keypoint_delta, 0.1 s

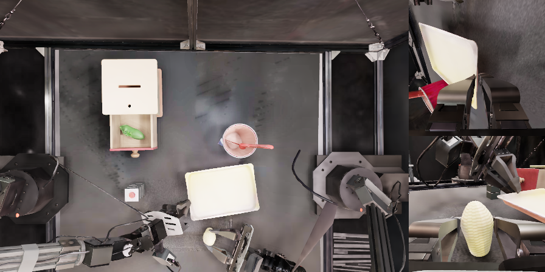R 51 782 -301, -94 2 35, 35 1 94, 38. L -16 762 -193, 64 72 28, -72 68 -11, 3. Camera 826, 4 100 0, 100 -4 0

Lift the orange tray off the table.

R501502502495504487506501514 L492491497505496501498502500
